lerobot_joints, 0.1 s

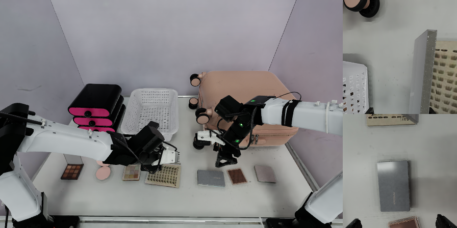R joints 40 91 66 -54 -16 -42, 214 -166 133, -5 33 -94, 99 -11 -8, 71. L joints -62 100 56 -9 -14 41, 233 46 98, 49 -40 -78, -84 3 -54, 45. Camera -166 0 682, 75 1 -67, 1 -100 0
{"right_j1.pos": 39.6, "right_j2.pos": 91.1, "right_j3.pos": 65.8, "right_j4.pos": -54.0, "right_j5.pos": -16.0, "right_j6.pos": -42.2, "right_grip.pos": 78, "left_j1.pos": -62.2, "left_j2.pos": 100.0, "left_j3.pos": 55.6, "left_j4.pos": -9.2, "left_j5.pos": -14.0, "left_j6.pos": 40.9, "left_grip.pos": 50}

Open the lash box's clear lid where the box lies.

{"right_j1.pos": 38.2, "right_j2.pos": 85.3, "right_j3.pos": 61.4, "right_j4.pos": -51.9, "right_j5.pos": -13.4, "right_j6.pos": -43.9, "right_grip.pos": 95, "left_j1.pos": -55.9, "left_j2.pos": 104.0, "left_j3.pos": 67.1, "left_j4.pos": -27.0, "left_j5.pos": 1.1, "left_j6.pos": 40.7, "left_grip.pos": 42}
